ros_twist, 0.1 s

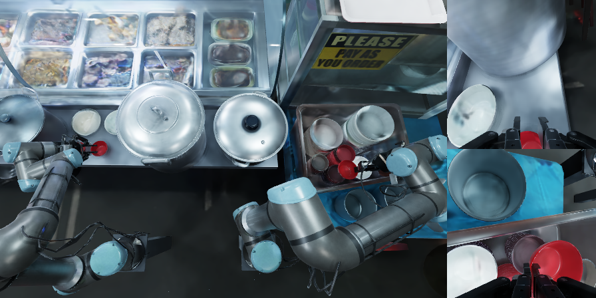R 331 -694 255, 0 31 -95, -1 95 31, 4. L 465 471 137, 29 -55 -78, -94 -2 -33, 25. Camera 112 -132 1242, 30 -1 -95, -1 -100 0

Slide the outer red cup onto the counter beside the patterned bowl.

right_twist: {linear: {x: 0.000, y: 0.000, z: 0.000}, angular: {x: 0.00, y: 0.00, z: 0.00}}
right_gripper: {position: 0.000}
left_twist: {linear: {x: -0.027, y: -0.132, z: 0.194}, angular: {x: 0.05, y: -0.05, z: -0.21}}
left_gripper: {position: 0.026}
